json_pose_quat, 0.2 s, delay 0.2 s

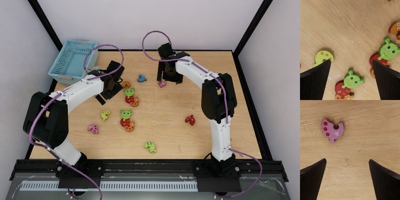R 444 -108 87, 45 -6 -89, -13 -99 0, 78. L 344 203 101, 45 33 -83, 70 -71 9, 76. Camera -119 -3 849, 50 0 -86, 0 -100 0
{"right": {"position": [0.444, -0.108, 0.087], "rotation": [0.014, 0.970, -0.065, 0.235], "gripper": 0.078}, "left": {"position": [0.344, 0.203, 0.101], "rotation": [0.069, -0.881, -0.373, -0.283], "gripper": 0.076}}

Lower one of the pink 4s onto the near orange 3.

{"right": {"position": [0.468, -0.097, 0.074], "rotation": [0.028, 0.965, -0.092, 0.243], "gripper": 0.077}, "left": {"position": [0.336, 0.284, 0.104], "rotation": [0.079, -0.883, -0.326, -0.329]}}
